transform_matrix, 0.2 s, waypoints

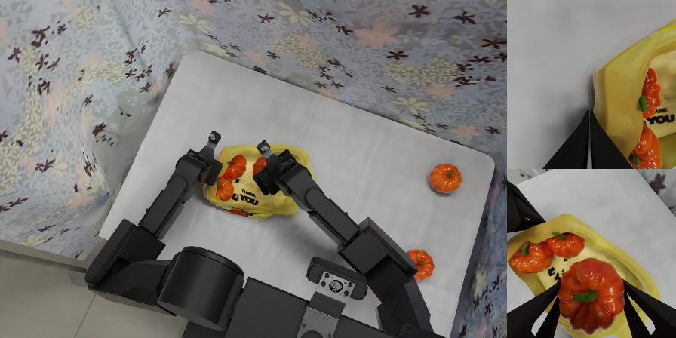R 366 199 97, 27 50 -82, 88 -48 -1, 76. L 325 362 49, 38 -4 -93, -11 -99 0, 1. Camera 11 110 1297, 27 10 -96, 36 -93 1
right matrix: 0.398 0.877 0.268 0.366 0.722 -0.480 0.499 0.199 0.566 -0.006 -0.824 0.097; gripper: 0.076
left matrix: 0.920 -0.107 0.376 0.325 -0.100 -0.994 -0.037 0.362 0.378 -0.004 -0.926 0.049; gripper: 0.001

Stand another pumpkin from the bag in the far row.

right matrix: 0.399 0.872 0.283 0.374 0.711 -0.489 0.505 0.195 0.579 -0.001 -0.815 0.106; gripper: 0.064
left matrix: 0.920 -0.106 0.378 0.327 -0.101 -0.994 -0.034 0.363 0.379 -0.007 -0.925 0.051; gripper: 0.000
